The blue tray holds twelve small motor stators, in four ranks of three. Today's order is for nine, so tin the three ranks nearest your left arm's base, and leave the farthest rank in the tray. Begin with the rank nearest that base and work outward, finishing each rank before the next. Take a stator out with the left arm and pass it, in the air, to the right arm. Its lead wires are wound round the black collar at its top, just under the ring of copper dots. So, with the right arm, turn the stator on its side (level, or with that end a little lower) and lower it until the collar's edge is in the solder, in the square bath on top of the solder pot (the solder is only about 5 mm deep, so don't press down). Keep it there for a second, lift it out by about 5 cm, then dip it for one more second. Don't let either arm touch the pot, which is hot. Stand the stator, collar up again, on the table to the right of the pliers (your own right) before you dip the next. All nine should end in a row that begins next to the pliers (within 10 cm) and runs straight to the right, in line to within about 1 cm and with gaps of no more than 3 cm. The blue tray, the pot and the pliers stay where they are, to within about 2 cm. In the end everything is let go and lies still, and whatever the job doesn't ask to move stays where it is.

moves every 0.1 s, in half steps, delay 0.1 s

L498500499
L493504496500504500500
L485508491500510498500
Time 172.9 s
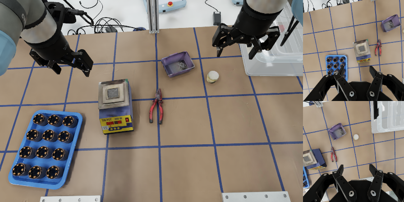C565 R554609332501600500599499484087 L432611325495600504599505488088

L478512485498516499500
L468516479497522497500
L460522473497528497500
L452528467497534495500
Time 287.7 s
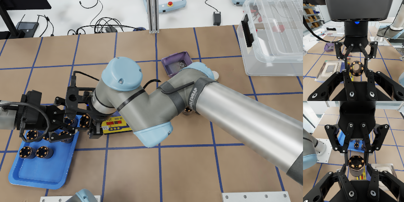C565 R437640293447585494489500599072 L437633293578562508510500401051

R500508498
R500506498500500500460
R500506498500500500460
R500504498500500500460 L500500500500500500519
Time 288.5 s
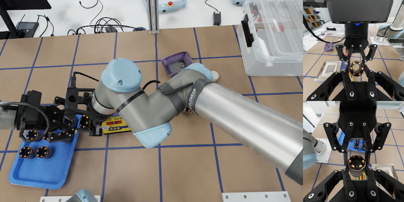C565 R437640293447585494489500599051 L437633293578562508510500401070

R519470503 L474472496
R523462502 L472468497
R524458504 L470466495
R519466503 L477474498
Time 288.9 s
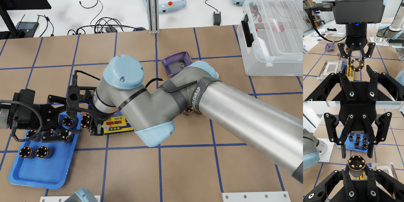C565 R439638293448585494489501599051 L435630293578562508510500401070

R513476503 L483482498
R509484502 L489490499
R504490501 L494496500
R502492501
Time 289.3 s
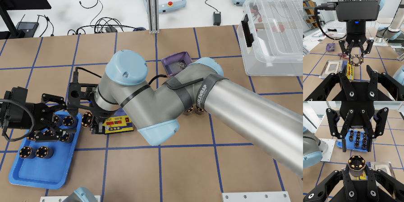C565 R440635293448585494489501599051 L432627293578562508510500401070

R500494502
R500494502
R500496502
hold
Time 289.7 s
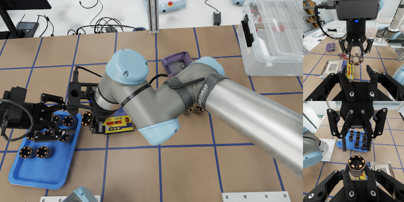C565 R441635293447585494489501599051 L432627293578562508510500401070

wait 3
L494508500502502501500
L472532497507512511500
L440566490514526521500
L399606484521544534500
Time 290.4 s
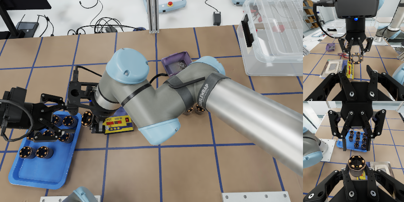C565 R441634294447585494489500599051 L431628293578563507509501400070

L358640476525562543500
L320668467527578551500
L289684458526590555500
L330644464519572545500
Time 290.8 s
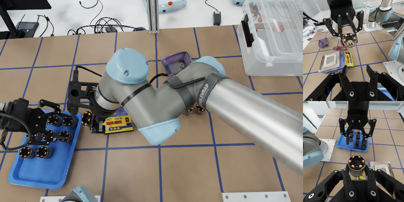C565 R441634294447585494489500599051 L413646290564577496480511403070

L319644459515578544500
L313638452511580543500
L301636447506584542500
L304626444501582539500
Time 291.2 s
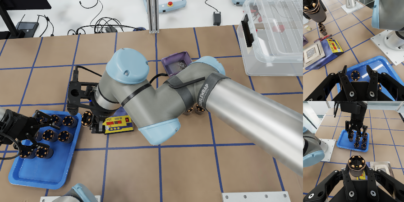C565 R441634294447585494489500599051 L393662286547587485451511414070

L326604449498572532500
L366576459496556524500
L412548471496536516500
L450528482498522509500
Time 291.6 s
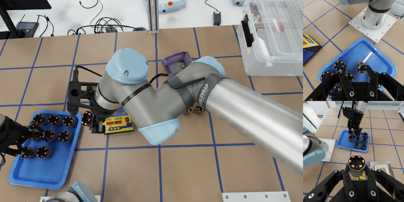C565 R441634294447585494489500599051 L372675280528592473426503432070

L475516490499512504500
L488508495
L495504497
hold
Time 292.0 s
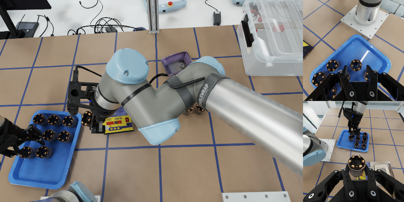C565 R441634294447585494489500599051 L367677278523593471422500438070

hold
R501504504503498497490
R502512516511494493490
R504526534521486486490
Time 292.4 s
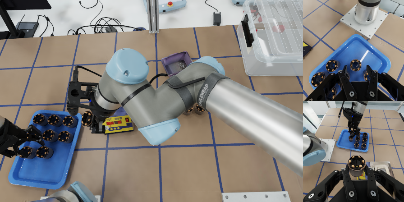C565 R441635294448585494489500599051 L367678278523593471421500438070

R506540556536476479490
R507554579548466469490
R511564600560454458490
R515568618567446448490
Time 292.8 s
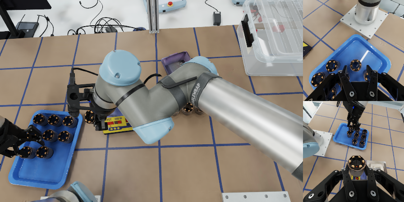C565 R442639299455589501480489597051 L367678278523593471421500438070

R519568631573438438490
R521562641575432430490
R522554645574428424490
R521542643570428418490
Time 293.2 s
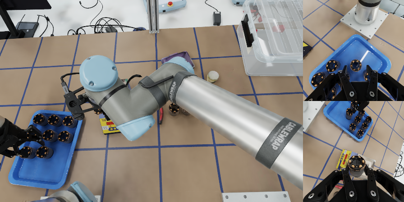C565 R444649316478595523448469580051 L367678278523593471421500438070

R520530635565428414490
R517516626561432413490
R514504612553438415490
R510494597546446418490
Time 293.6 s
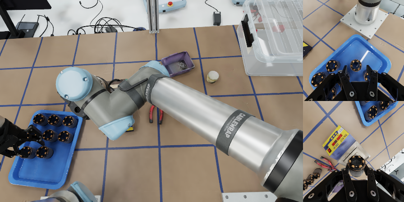C565 R447653332501589545418475552051 L367678278523593471421500438070

R507488579537454427490
R503486561530464439490
R502486543522474455490
R501490529514484472490
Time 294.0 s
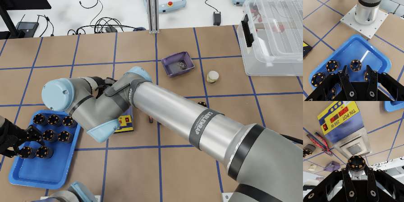C565 R448652341515580558406493534051 L367678278523593471421500438070

R500492516508492483490
R500494510504496493490
R500496506
R499496502
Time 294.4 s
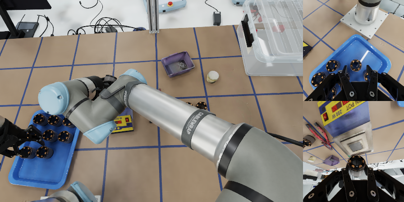C565 R448652343519576562404500529051 L367677278523593471421500438070

hold
hold
hold
hold
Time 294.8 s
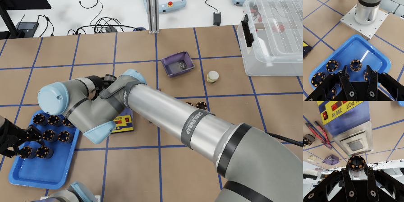C565 R448651343519576563404500529051 L367677278523593471421500438070

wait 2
R500510500
R500518500
R500528500
R502540500
R501546498
R501550498
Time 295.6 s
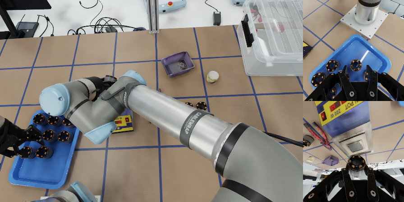C565 R447654343519576563404500529051 L367677278523593471421500438070

R501552498
R501546498
R502540500
R502534500
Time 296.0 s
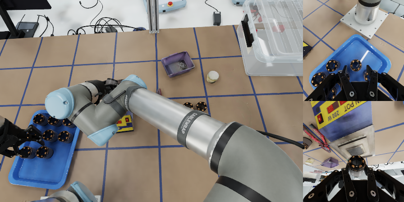C565 R447660343519576563404500529051 L367677278523593471421500438070

R502528500
R502524500
R502518500
R502514500
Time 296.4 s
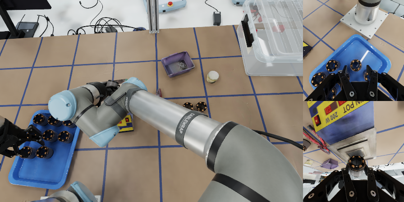C565 R447662343519576563404500529051 L367677278523593471421500438070

R502510500
R502508500
R502506500
hold
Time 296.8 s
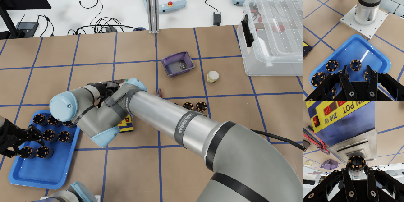C565 R447664343519576563404500529051 L367677278523593471421500438070

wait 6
R500492500
R500488500
R500476500
R500464500
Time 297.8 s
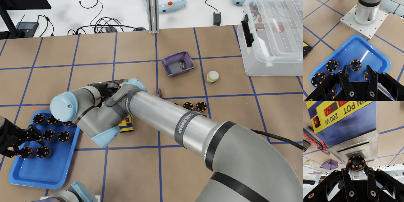C565 R448664343519576562404500529051 L367677278523593471421500438070

R498452500
R498448500
R498446500
R498444500
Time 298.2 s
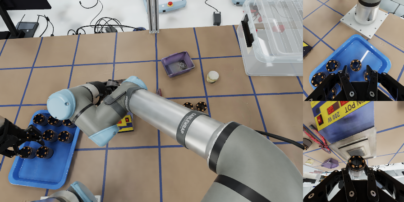C565 R448660343519576562404500529051 L367677278523593471421500438070

R498444500
R498452500
R498460500
R498468500
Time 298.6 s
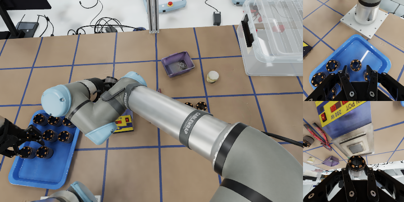C565 R448654343519576562404500529051 L367677278523593471421500438070

R500484500
R500500500
R500516498
R498528499
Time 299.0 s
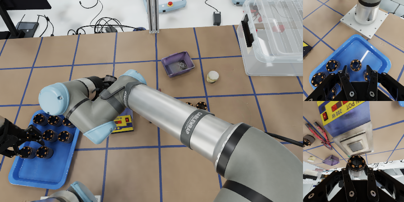C565 R448652343519576562404500529051 L367677278523593471421500438070

R500540498
R500548498
R500550500
R500546500
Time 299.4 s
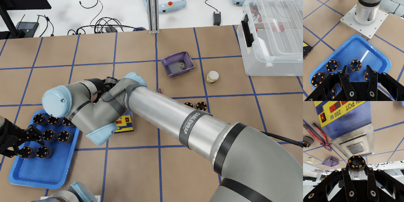C565 R448656343519576563404500529051 L367677278523593471421500438070

R498540500
R498536500
R500528500
R500522500
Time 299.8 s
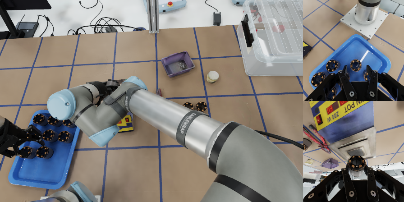C565 R447661343519576563404500529051 L367677278523593471421500438070

R500516500
R500512500
R500508500
R500506500
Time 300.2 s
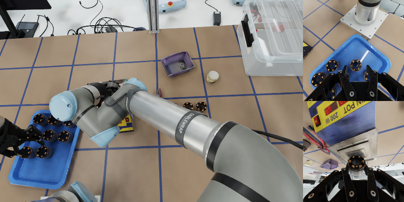C565 R447663343519576563404500529051 L367677278523593471421500438070

R500504500
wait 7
R500494498
R500490500
R500480500
R500470500
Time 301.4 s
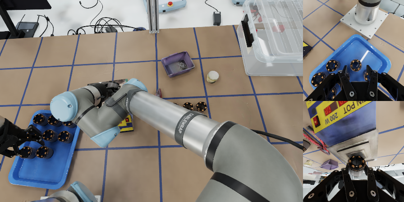C565 R448664343519576562404500529051 L367677278523593471421500438070

R503462503486500503490
R507460504471500509490
R512462507458500513490
R517462508449500517490
